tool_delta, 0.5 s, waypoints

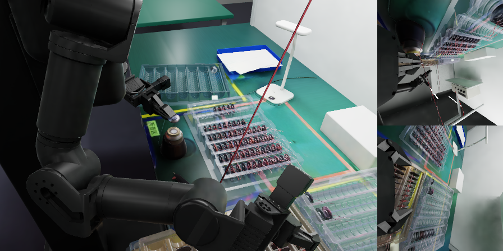R 240 571 370, 64 59 49, 61 -1 -79, 107. L -63 596 792, 73 10 -68, -1 -99 -16, 7. Camera 727, 0 63 78, 100 0 0

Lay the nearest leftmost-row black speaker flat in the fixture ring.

L482496501496511487493
